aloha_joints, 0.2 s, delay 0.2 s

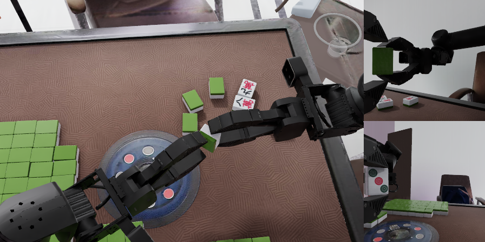R joints -56 -35 49 -53 -96 80 51, 459 -52 163, -12 99 -2, 4 -2 -100, 49. L joints -76 57 -113 -119 -26 13 26, 434 -26 162, 54 -84 3, 3 -2 -100, 67. Camera 161 28 752, 49 -3 -87, -7 -100 0
[-1.322, 1.003, -1.974, -2.085, -0.449, 0.222, 0.462, 0.62, -0.976, -0.613, 0.861, -0.919, -1.680, 1.404, 0.893, 0.45]

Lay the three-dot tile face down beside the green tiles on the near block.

[-1.286, 0.994, -1.929, -2.062, -0.459, 0.205, 0.450, 0.15, -1.020, -0.644, 0.998, -0.927, -1.771, 1.344, 0.908, 0.10]
